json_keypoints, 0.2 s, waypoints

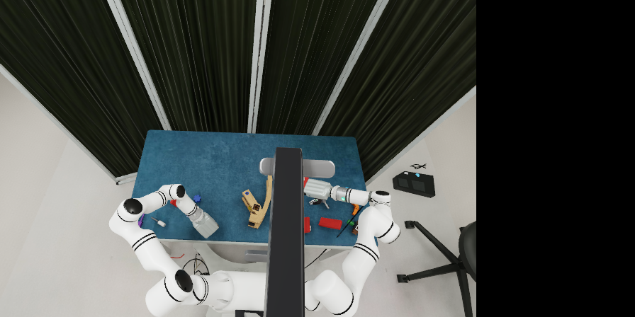R 395 -263 131, -26 10 -96, 40 92 -1, 45, tips -10 69 134, -8 135 140, -15 90 84, -33 89 79, -52 94 76. L 274 234 68, 29 40 -87, -54 -68 -50, 31, tips -7 66 135, -5 120 142, 5 84 86, 23 85 82, 42 91 79. Camera -11 51 1268, 48 1 -88, 4 -100 1
{"right": {"points": [425.8, -274.5, 246.1, 381.9, -292.4, 131.2, 407.8, -233.2, 130.3], "thumb": [-9.6, 69.4, 133.5], "index": [-8.3, 134.8, 140.2], "middle": [-14.7, 89.7, 84.2], "ring": [-32.5, 89.1, 79.3], "little": [-51.7, 94.3, 76.3]}, "left": {"points": [239.4, 185.7, 171.7, 260.7, 216.7, 54.9, 288.1, 251.6, 80.3], "thumb": [-7.1, 66.1, 135.4], "index": [-5.1, 119.7, 142.4], "middle": [5.5, 83.6, 86.4], "ring": [23.3, 84.8, 81.8], "little": [41.9, 91.3, 79.1]}}

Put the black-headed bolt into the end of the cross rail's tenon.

{"right": {"points": [426.0, -274.6, 246.2, 381.1, -294.7, 131.4, 409.0, -230.8, 130.4]}, "left": {"points": [246.8, 170.7, 175.7, 269.3, 216.6, 66.6, 277.5, 231.9, 76.6], "index": [-5.1, 119.6, 142.4], "middle": [5.5, 83.6, 86.6], "ring": [23.4, 84.8, 81.9]}}
